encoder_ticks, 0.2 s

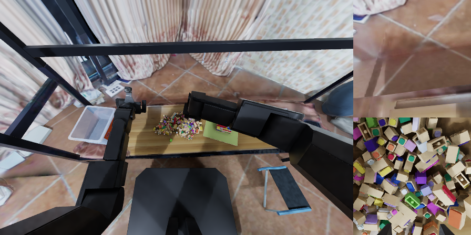R joints -45 14 77 -83 -71 -77 67, 516 -56 86, -2 2 -100, -21 -98 -2, 33. L joints 7 -8 0 86 0 -1 -34, 616 265 118, 86 8 -51, 1 -99 -14, 99. Torso joints 160. Base. Camera 220 24 622, 50 0 -87, 0 -100 -1
1532,2204,2919,1099,1240,1171,2810,33,2123,1960,2051,3026,2045,2041,1665,99,160,0,0,2048

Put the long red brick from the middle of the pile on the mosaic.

1525,2155,2925,1146,1242,1165,2810,34,2123,1960,2051,3026,2045,2041,1665,99,160,0,0,2047
